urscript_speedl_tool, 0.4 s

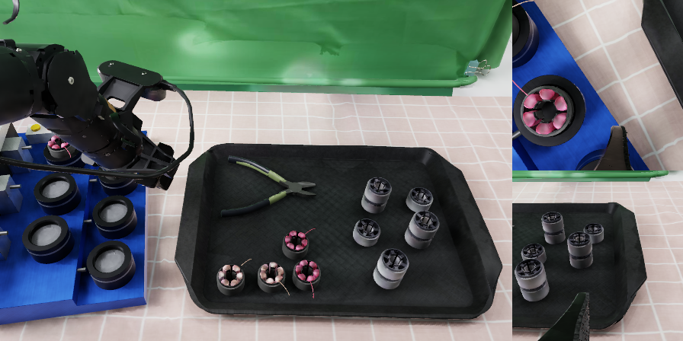R 322 383 158, -2 31 95, 100 0 2, 100. L -134 410 382, 20 90 38, 90 -2 -43, 55. Camera 521, 2 73 68, 100 -2 0

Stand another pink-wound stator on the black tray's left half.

speedl(in_tool([0.000, 0.000, 0.000, 0.00, 0.00, 0.00]), a=5) # right
rq_move(0) # right
speedl(in_tool([0.017, -0.129, 0.068, 0.21, 0.00, -0.45]), a=5) # left
rq_move(111) # left
